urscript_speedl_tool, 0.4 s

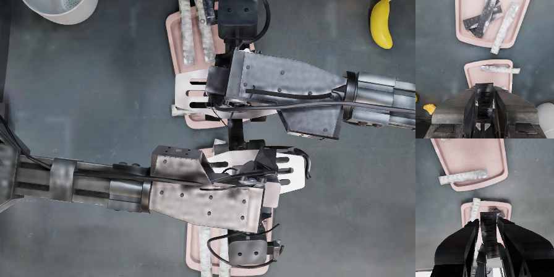R 17 672 76, 0 100 0, 100 0 -3, 21. L 21 682 17, -3 96 27, -100 0 -9, 19. Camera 854, -3 100 5, 100 3 0

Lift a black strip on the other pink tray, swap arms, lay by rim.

speedl(in_tool([0.000, 0.004, -0.001, -0.01, 0.00, 0.00]), a=5) # right
rq_move(197) # right
speedl(in_tool([0.000, 0.001, 0.000, -0.02, 0.00, 0.00]), a=5) # left
rq_move(196) # left
